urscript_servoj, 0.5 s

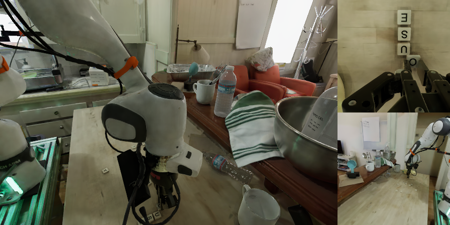R joints -27 16 -10 -134 7 149 -43, 408 -317 28, 0 1 -100, 2 100 1, 17. Camera 283 -593 477, 39 80 -46, 90 -43 3
servoj([-0.4747, 0.2706, -0.1810, -2.3309, 0.1149, 2.6031, -0.7433])
rq_move(205)

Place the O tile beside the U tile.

servoj([-0.4875, 0.3220, -0.1733, -2.2945, 0.1170, 2.6231, -0.7688])
rq_move(255)
